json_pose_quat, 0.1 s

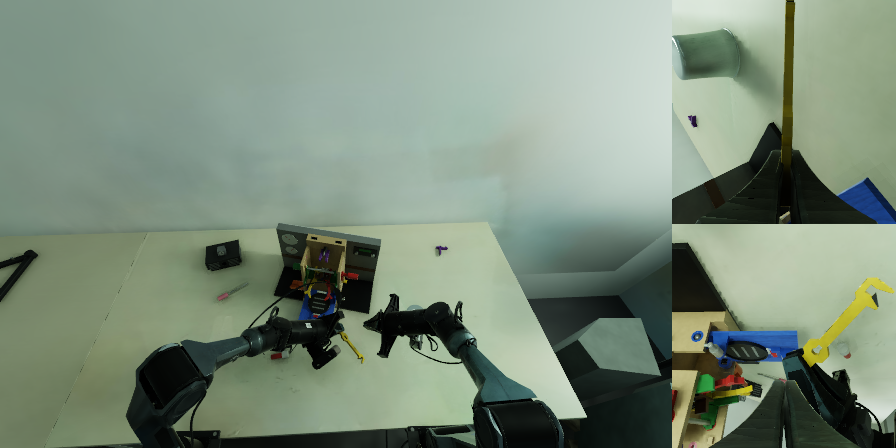R 264 -151 146, 26 64 -72, -94 33 -5, 0. L 279 -69 93, 30 -68 -67, -20 64 -74, 5. Camera -54 -41 936, 66 -3 -75, -3 -100 1
{"right": {"position": [0.264, -0.151, 0.146], "rotation": [0.316, -0.545, 0.752, 0.196], "gripper": 0.000}, "left": {"position": [0.279, -0.069, 0.093], "rotation": [0.099, -0.154, 0.900, -0.396], "gripper": 0.005}}

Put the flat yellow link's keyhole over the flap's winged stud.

{"right": {"position": [0.295, -0.162, 0.168], "rotation": [0.381, -0.601, 0.692, 0.125]}, "left": {"position": [0.295, -0.070, 0.095], "rotation": [0.091, -0.270, 0.874, -0.393], "gripper": 0.000}}
